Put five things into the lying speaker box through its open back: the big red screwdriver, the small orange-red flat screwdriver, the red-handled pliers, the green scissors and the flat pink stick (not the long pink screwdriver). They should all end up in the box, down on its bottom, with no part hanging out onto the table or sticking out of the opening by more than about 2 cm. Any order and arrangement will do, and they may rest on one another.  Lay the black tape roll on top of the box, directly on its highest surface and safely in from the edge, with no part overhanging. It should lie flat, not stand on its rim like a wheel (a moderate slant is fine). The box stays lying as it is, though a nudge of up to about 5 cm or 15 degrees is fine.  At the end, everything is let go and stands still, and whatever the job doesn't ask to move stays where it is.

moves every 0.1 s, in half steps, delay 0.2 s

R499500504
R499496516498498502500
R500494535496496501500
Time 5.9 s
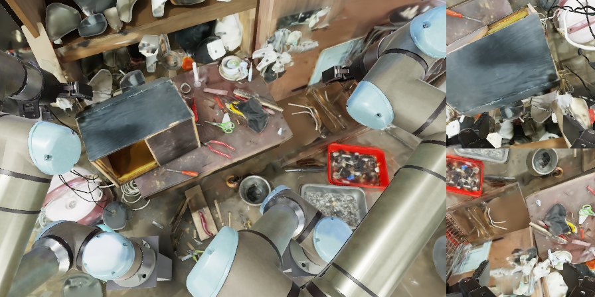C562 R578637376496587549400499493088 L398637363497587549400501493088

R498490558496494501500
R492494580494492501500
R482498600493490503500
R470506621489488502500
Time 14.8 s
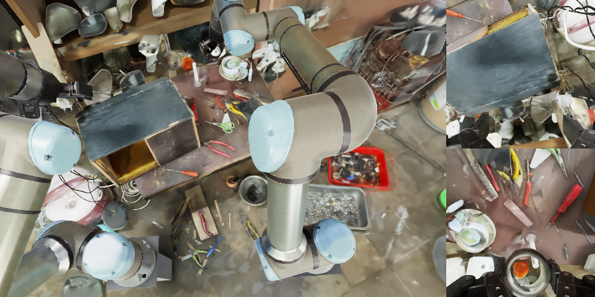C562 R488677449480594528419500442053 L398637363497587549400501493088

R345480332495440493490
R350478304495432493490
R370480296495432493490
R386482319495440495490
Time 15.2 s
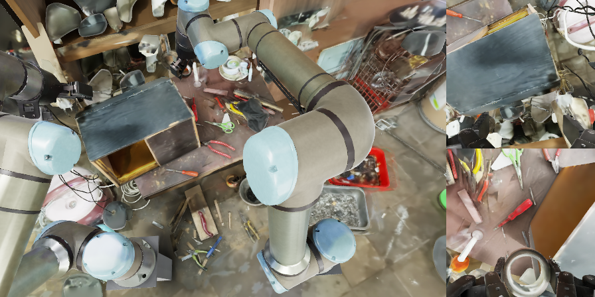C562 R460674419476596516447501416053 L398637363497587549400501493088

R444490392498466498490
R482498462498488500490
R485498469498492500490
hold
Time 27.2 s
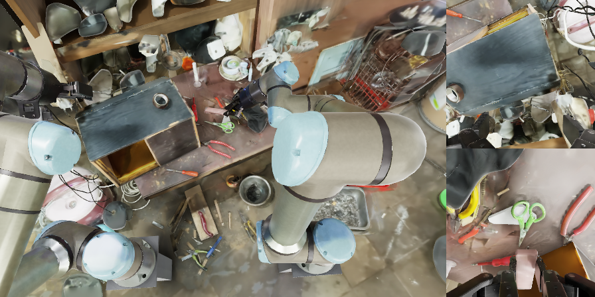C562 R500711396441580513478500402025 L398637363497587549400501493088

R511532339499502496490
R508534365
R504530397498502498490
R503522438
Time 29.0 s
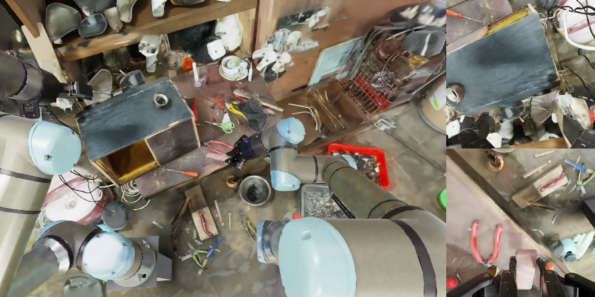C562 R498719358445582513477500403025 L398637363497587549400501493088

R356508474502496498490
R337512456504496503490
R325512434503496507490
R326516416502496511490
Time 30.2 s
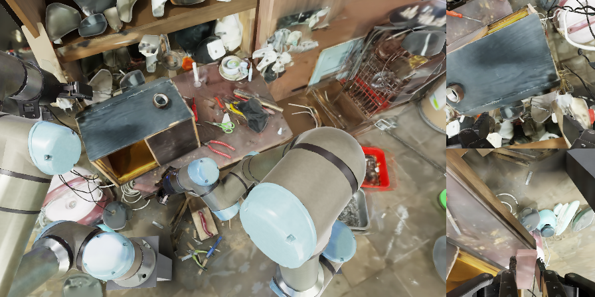C562 R436724330437577511483500402025 L398637363497587549400501493088

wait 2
R488500508500506502490
R479502513500510502490
R471506517500514500490
R475506514500512498490
R475506514500512500490
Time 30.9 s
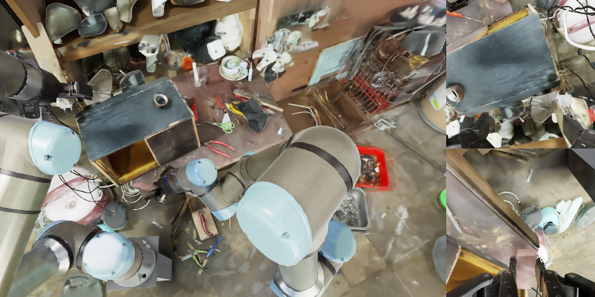C562 R434724332437577513479500402025 L398637363497587549400501493088

R475504514500512500490
R471506515500514500490
R473504513500512500490
R476508512500512500490
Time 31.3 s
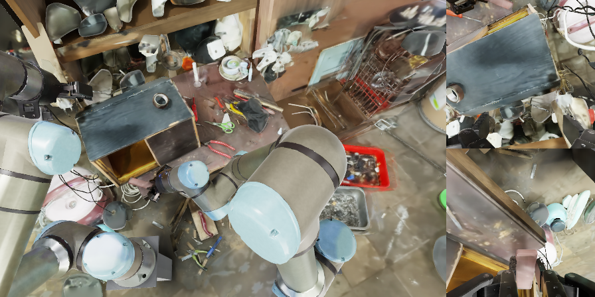C562 R429725334439577518471500404025 L398637363497587549400501493088

R475506514500512500490
R471506515500514500490
R475504514500512500490
R476506512500512500490
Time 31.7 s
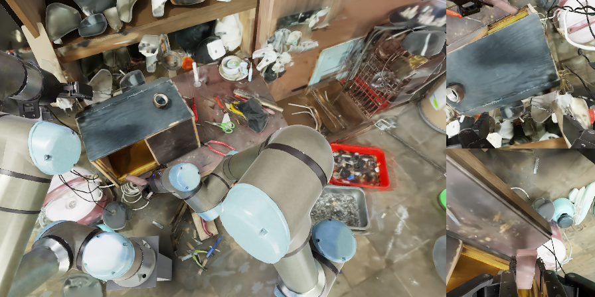C562 R424726337441577523463500407025 L398637363497587549400501493088

R475508514500512500490
R471508515500514500490
R475506514500512500490
R476506512500512500490
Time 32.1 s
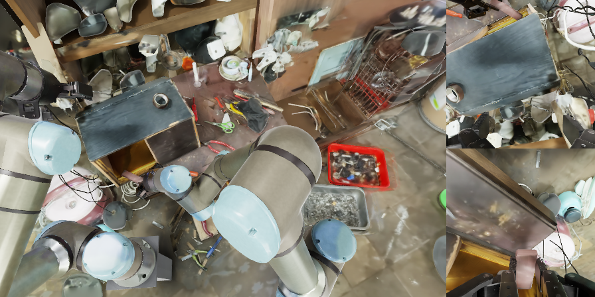C562 R419727340443577529455500411025 L398637363497587549400501493088

R475508514500510500490
R471508517498512500490
R477506514498510500490
R477506516500510500490
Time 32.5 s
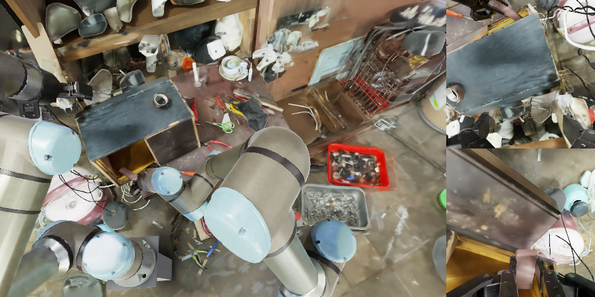C562 R415728343445577533449500414025 L398637363497587549400501493088

R479506516500508500490
R476508522500508500490
R480506519500506500490
R482506519
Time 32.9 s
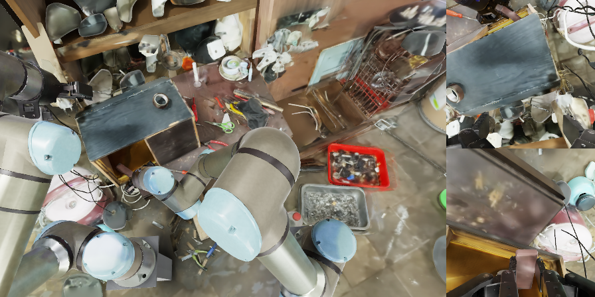C562 R411729346447577536444500417025 L398637363497587549400501493088

R482506521500504498490
R481508525
R484506523
R486506524
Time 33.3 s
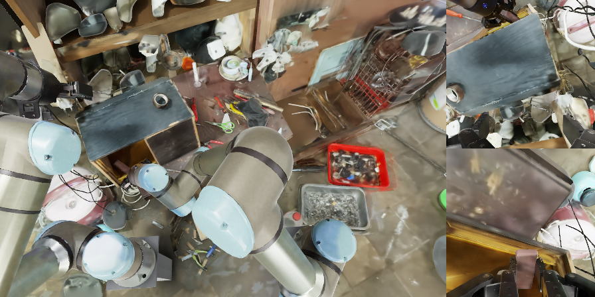C562 R408730349448577537442500418025 L398637363497587549400501493088

R485506526
R484508530
R486506522
R486508522
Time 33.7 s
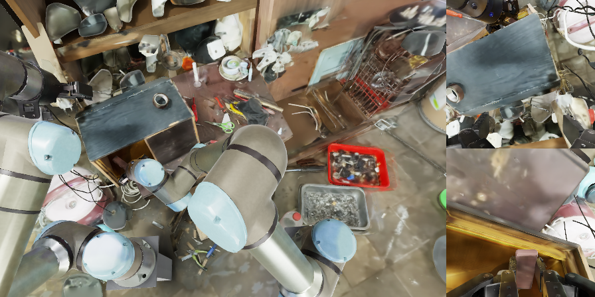C562 R405731354448577538442500419025 L398637363497587549400501493088

R486510524
R490510523
R491510517
R491512515
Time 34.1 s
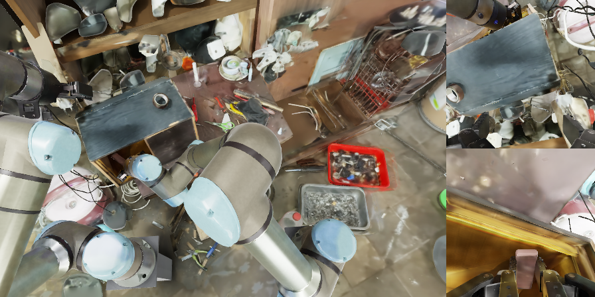C562 R402732359448577538442500419025 L398637363497587549400501493088

R492510511500500500514
R497506506500500500513
R500502500500500500513
R500502500500500500507
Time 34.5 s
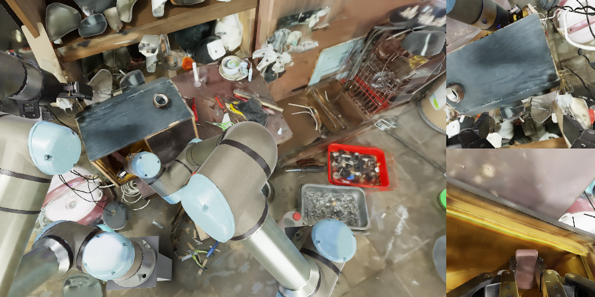C562 R401733361448577538442500419028 L398637363497587549400501493088

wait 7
R505492493
R511482486
R513474482
R511476486
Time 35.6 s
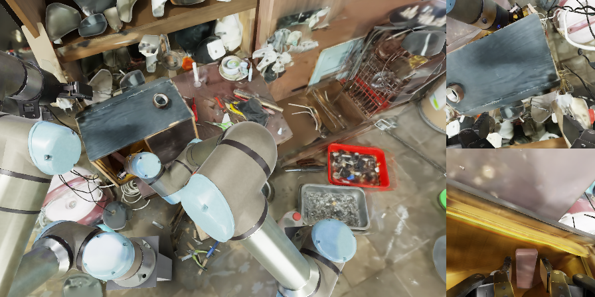C562 R402733360448577538442500419038 L398637363497587549400501493088

R509480485
R512480480
R512476476
R511480482
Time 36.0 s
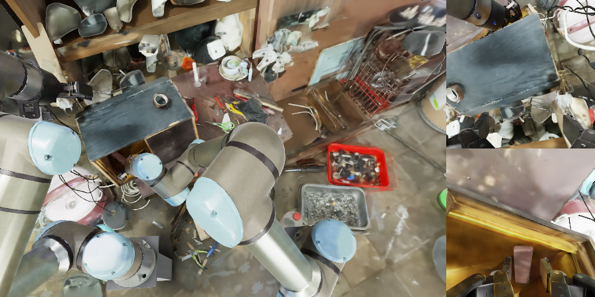C562 R404730357448577538442500419038 L398637363497587549400501493088

R509482481
R510482479
R513478474
R509482481
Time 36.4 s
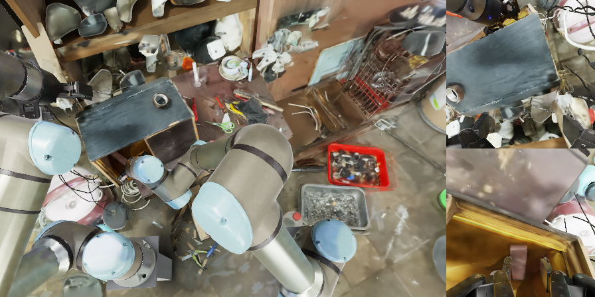C562 R406727354448577538442500419038 L398637363497587549400501493088

R511482482500500500509
R510482479500500500509
R513478474500500500509
R509482481
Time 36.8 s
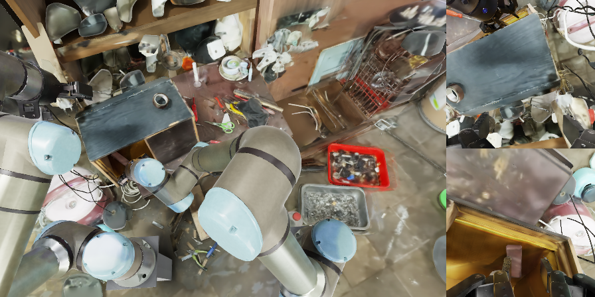C562 R408724350448577538442500419043 L398637363497587549400501493088

R511482482500500500511
R512482480500500500511
R513478474500500502511
R510482479
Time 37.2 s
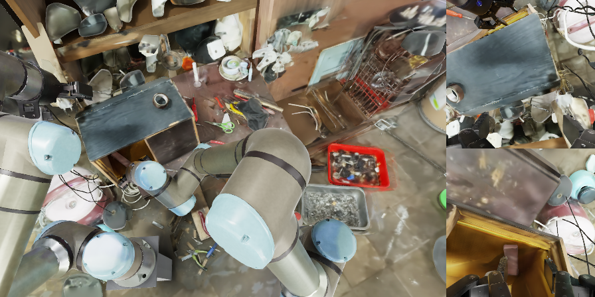C562 R410721346449577537442500419053 L398637363497587549400501493088

R509482481500500500512
R510480479500500500511
R512478476500500500511
R512482480
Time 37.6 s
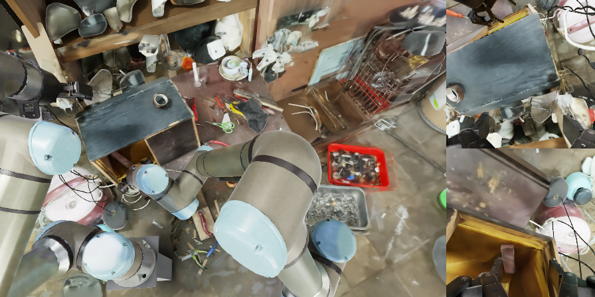C562 R412718343448577537442500419064 L398637363497587549400501493088

R506490489
R503496496
hold
hold
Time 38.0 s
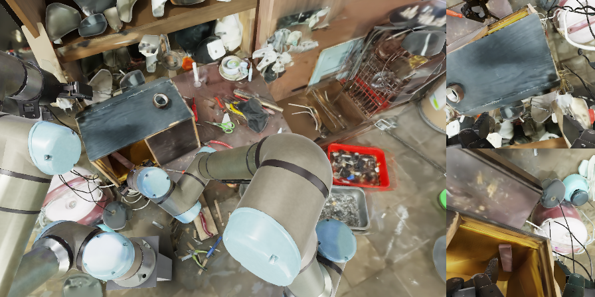C562 R413716340448577537442500419070 L398637363497587549400501493088

R537492507498496498500
R619484517496484491500
R691480514494476489500
R675484499496476491500
R591492492496488497500
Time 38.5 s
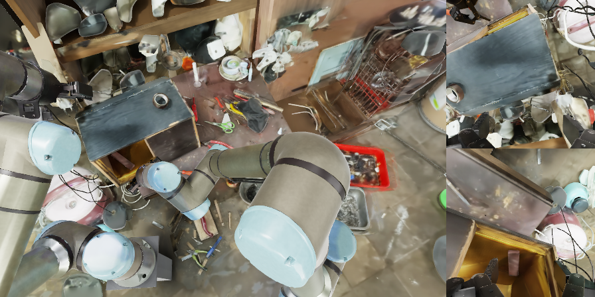C562 R431714342449580531448500414070 L398637363497587549400501493088

R523498496
hold
hold
hold
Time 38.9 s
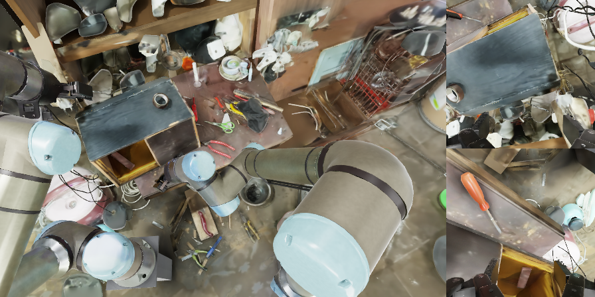C562 R443713341448581527453500412070 L398637363497587549400501493088

R506502509
R527510529500498498500
R557520557499496496500
R587528581499496496500
R611532595498496498500
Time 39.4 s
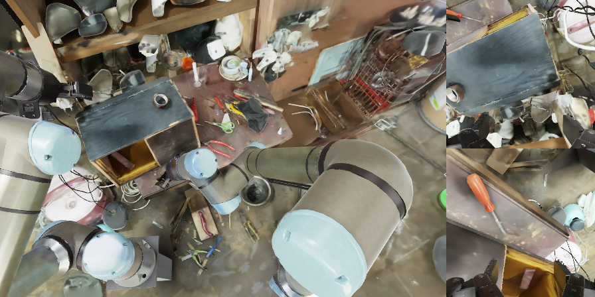C562 R447715345449582527454500411070 L398637363497587549400501493088

R629532598498496500500
R637528596500494502500
R639524586501496506500
R633518573504496509500
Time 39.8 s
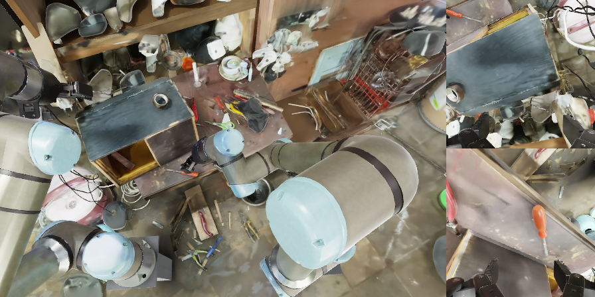C562 R466720361449583524456499410070 L398637363497587549400501493088

R622512559504498511500
R604506545506500509500
R579504533506502509500
R549500519505502505500
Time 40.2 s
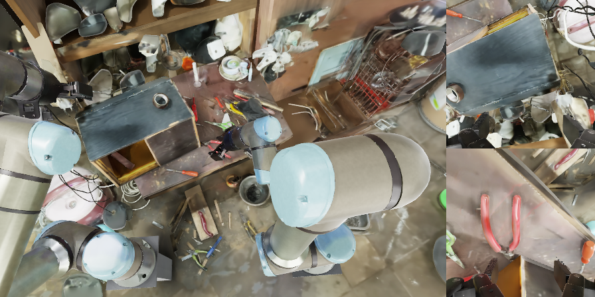C562 R489724374444579525458499409070 L398637363497587549400501493088

R521498508
R504498501
hold
hold
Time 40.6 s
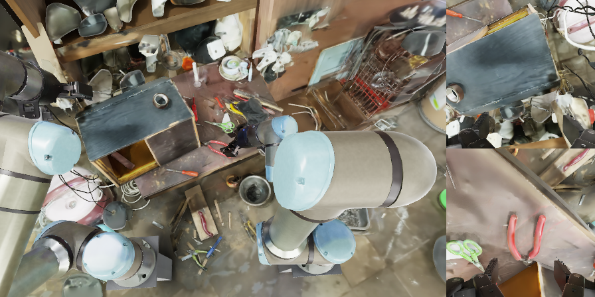C562 R498724377442577528457500410070 L398637363497587549400501493088

hold
R500512500
R500524500
R500534500500498500500
R500526500
R498526500
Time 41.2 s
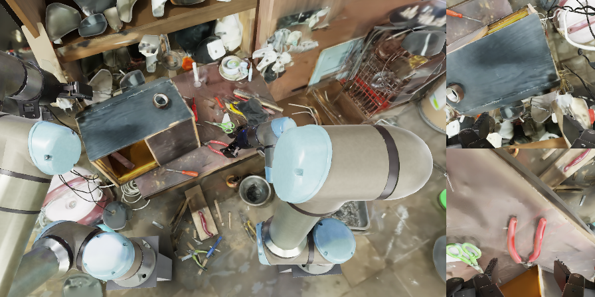C562 R497726377442577528457500410070 L398637363497587549400501493088

R500528500
R500534500
R500524500
R500524500
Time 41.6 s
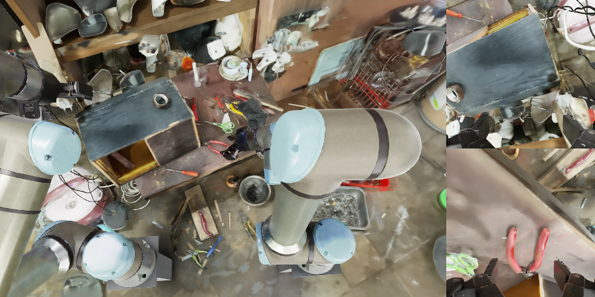C562 R497731377442577527457500410070 L398637363497587549400501493088

R500526498
R500526498
R500520500
R500510500500500500460
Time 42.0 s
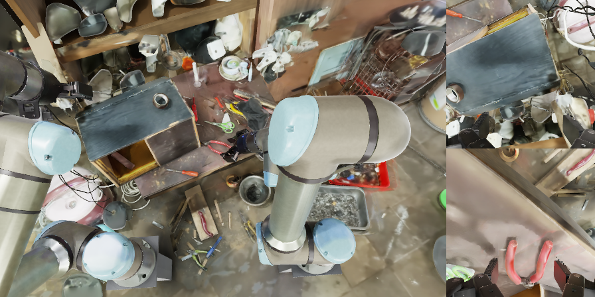C562 R497736377442577527457500410070 L398637363497587549400501493088

R500506500500500500460
R500500500500500500460
R500500500500500500460
R500500500500500500460
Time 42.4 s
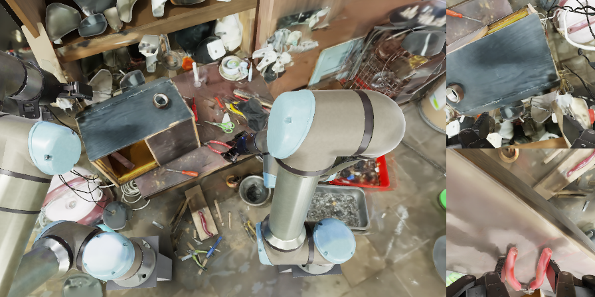C562 R497737377442577527457500410053 L398637363497587549400501493088

R500500500500500500460
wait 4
R500488500
R500476500
R502466500
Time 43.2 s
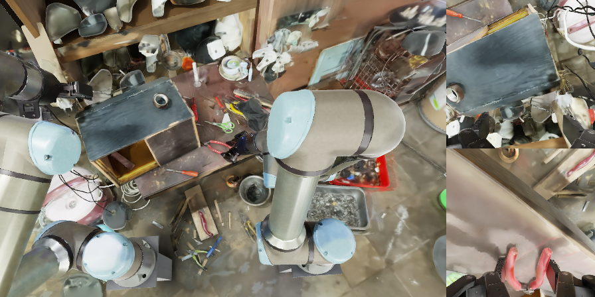C562 R497737377442577527457500410052 L398637363497587549400501493088

R502476502
R506476501
R510476502
R514468501
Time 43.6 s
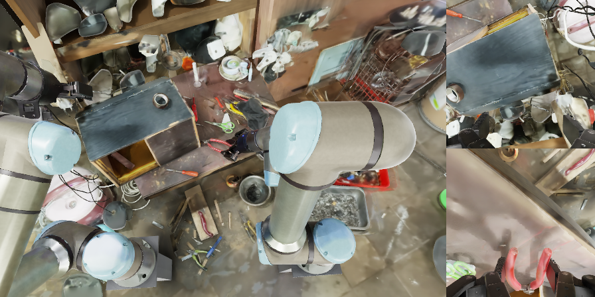C562 R498733377442577527457500410052 L398637363497587549400501493088

R510478500
R513478498
R514478499
R519470497
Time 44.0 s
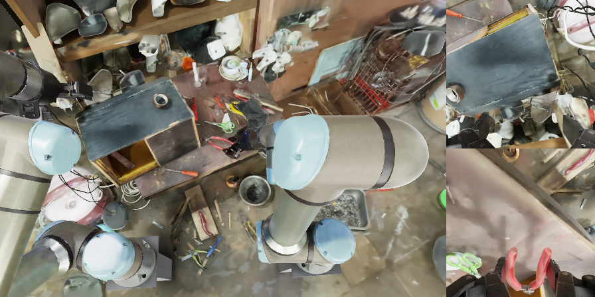C562 R500729377442577527457500410052 L398637363497587549400501493088

R513480498
R506488499
hold
hold
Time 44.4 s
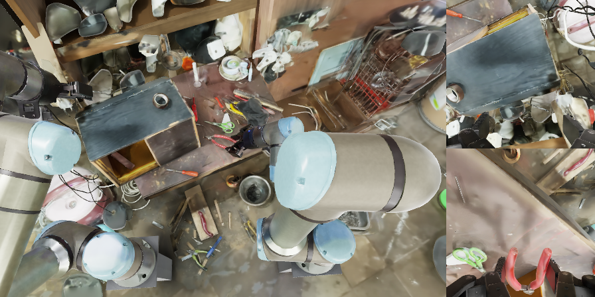C562 R502725377442577527457500410052 L398637363497587549400501493088

hold
hold
R508498479
R523498427498504500490
R533504382498508498490
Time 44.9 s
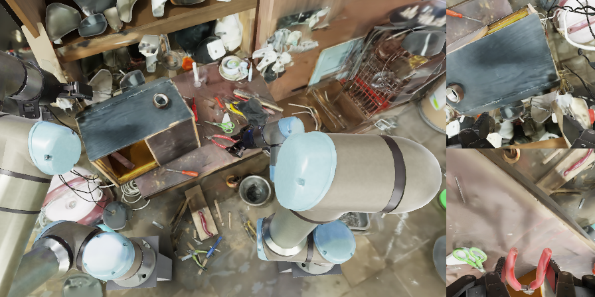C562 R502724376442577527457500409052 L398637363497587549400501493088

R528508387498508498490
R513508441
R503504484
hold
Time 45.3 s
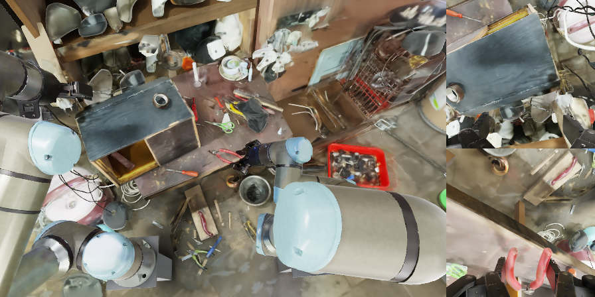C562 R507725359444578529454500411052 L398637363497587549400501493088

hold
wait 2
R496500499
R480496498500496500490
R456494496500492498490
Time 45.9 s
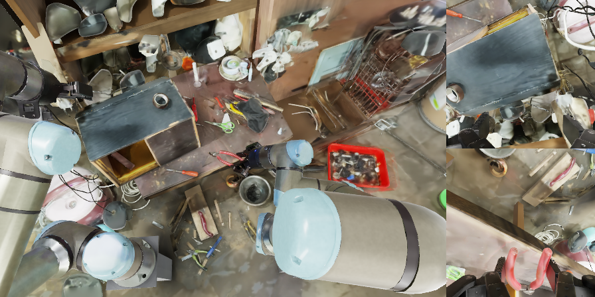C562 R507726358444578529454500411052 L398637363497587549400501493088

R430490492499486496490
R407490485499484496490
R384488477500482498490
R364490465500480500490
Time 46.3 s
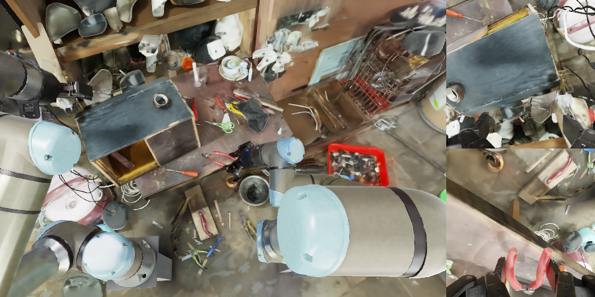C562 R498724357443578525459500409052 L398637363497587549400501493087

R348492450502480500490
R341494433502480502490
R342496417501480504490
R348496406499480504490
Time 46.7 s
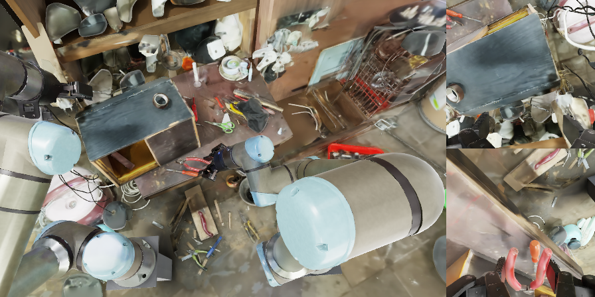C562 R473722350441578519471501404052 L398637363497587549400501493087

R363498402499484504490
R385500406501486506490
R415502422501490506490
R448502448499494504490
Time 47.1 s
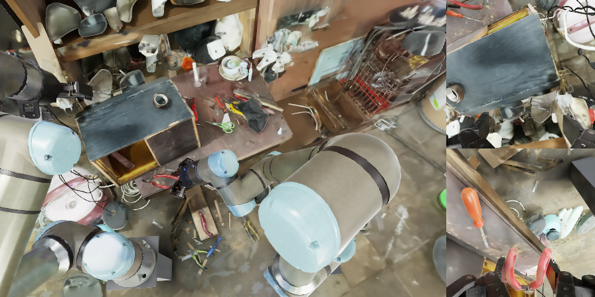C562 R447722334437577512482500402052 L398637363497587549400501493087

R478500478
R495500495
hold
hold
